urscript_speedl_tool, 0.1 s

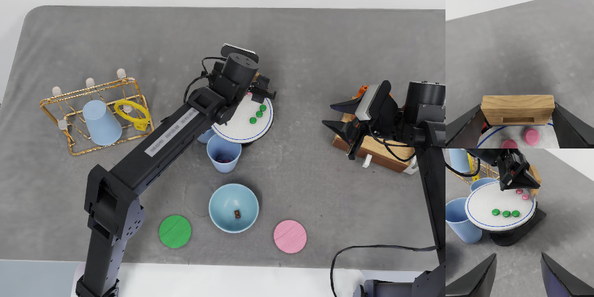R 213 747 372, -75 50 44, 51 0 86, 39. L 35 802 506, 27 65 71, 94 0 -35, 58. Camera 976, -2 93 37, 100 2 0

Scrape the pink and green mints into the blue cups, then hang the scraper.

speedl(in_tool([0.000, 0.000, 0.000, 0.00, 0.00, 0.00]), a=5) # right
rq_move(143) # right
speedl(in_tool([-0.068, -0.002, -0.079, 0.00, 0.00, 0.00]), a=5) # left
rq_move(209) # left
